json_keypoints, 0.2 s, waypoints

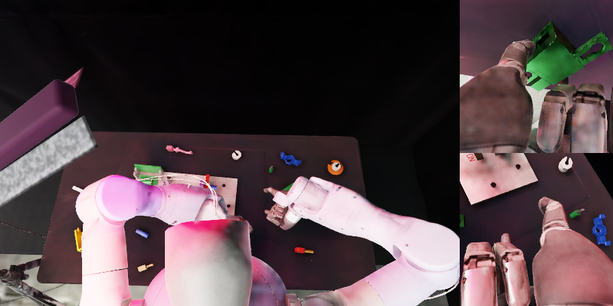R 363 -164 129, 43 74 -52, 75 3 66, 67, tips -60 -50 201, -58 -130 203, -28 -74 101, -8 -76 93, 11 -84 84. L 251 -65 58, 7 -15 -99, -42 -90 11, 50, tips -53 66 197, -52 129 197, -28 79 96, -7 80 91, 12 87 82. Camera 74 -35 1201, 41 -1 -91, -3 -100 0
{"right": {"points": [311.4, -252.1, 191.1, 330.3, -164.7, 100.0, 395.8, -162.5, 157.4], "thumb": [-60.1, -50.3, 201.3], "index": [-57.6, -130.4, 202.9], "middle": [-28.2, -74.5, 100.9], "ring": [-8.4, -76.0, 92.7], "little": [11.2, -84.0, 83.8]}, "left": {"points": [241.9, -46.7, 176.5, 235.9, -96.2, 61.9, 265.6, -33.3, 54.6], "thumb": [-52.7, 66.3, 197.2], "index": [-52.1, 128.5, 197.3], "middle": [-27.7, 78.8, 96.3], "ring": [-6.9, 80.3, 90.8], "little": [12.4, 86.7, 82.1]}}

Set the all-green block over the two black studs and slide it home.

{"right": {"points": [311.1, -252.0, 190.9, 329.2, -164.6, 99.0, 396.6, -162.4, 158.0], "thumb": [-60.1, -50.5, 201.3], "index": [-57.4, -129.8, 202.9], "ring": [-8.4, -75.9, 92.8]}, "left": {"points": [281.7, -26.3, 198.4, 278.0, -70.5, 86.3, 282.4, -48.2, 79.9], "thumb": [-52.7, 66.2, 197.2]}}
